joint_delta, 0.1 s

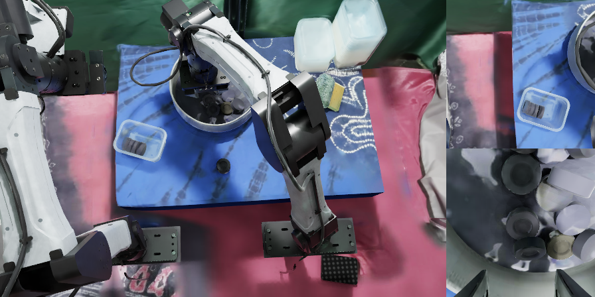R joints 33 119 104 -76 0 28, 335 17 103, -1 -1 -100, 8 -100 1, 46. L joints 12 77 97 -83 6 11, 277 239 306, 46 -1 -89, -2 -100 1, 98. Camera -46 -12 869, 30 0 -95, -5 -100 -1

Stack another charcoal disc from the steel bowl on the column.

R497508485519500497499
